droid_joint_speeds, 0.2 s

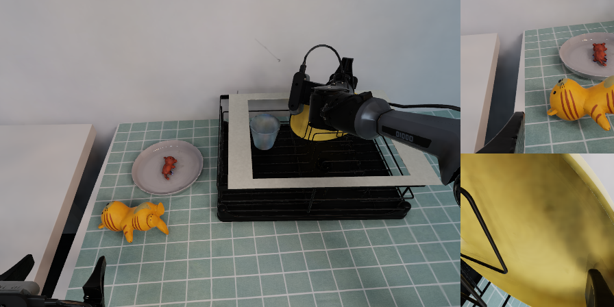R joints 28 122 -93 -77 50 8, 553 -209 194, 80 -44 -42, 40 -15 91, 21. L joints 8 0 -1 -11 21 18, 177 307 159, 95 5 -31, 0 -99 -13, 100. Camera 19 34 577, 67 3 -74, 0 -100 -4

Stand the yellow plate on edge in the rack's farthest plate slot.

[0.00, 0.00, 0.00, 0.00, 0.00, 0.00, 0.79, 0.00, 0.00, 0.00, 0.00, 0.00, 0.00, 0.00]
